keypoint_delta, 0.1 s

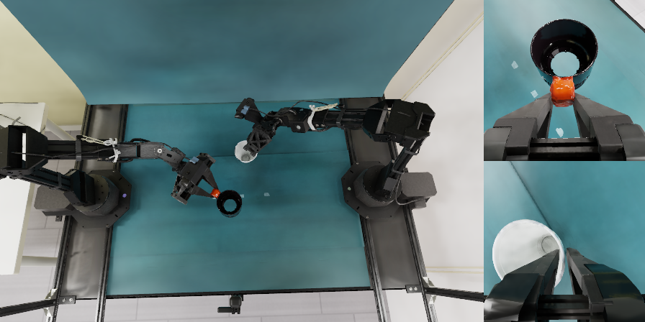R 32 929 411, -42 91 1, 47 21 86, 4. L -84 827 208, 65 65 -39, -53 2 -85, 19. Camera 1002, 0 94 35, 100 0 0

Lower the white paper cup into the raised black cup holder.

R500500500503501504498499497 L500500500509500516490501484
